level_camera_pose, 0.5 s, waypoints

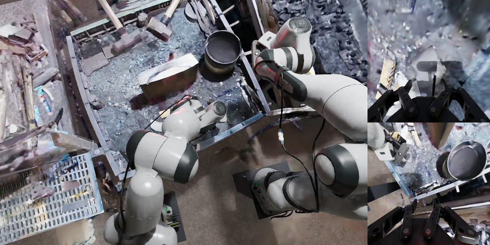R 368 971 428, 0 100 0, 1 0 100, 50. L 101 1268 232, -15 99 -1, 74 11 -67, 87. Camera 1304, 0 98 18, 100 0 0
R592743357500600500501500600050 L525817308485599499574511433087

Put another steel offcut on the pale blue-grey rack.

L527822310485599500574511433087
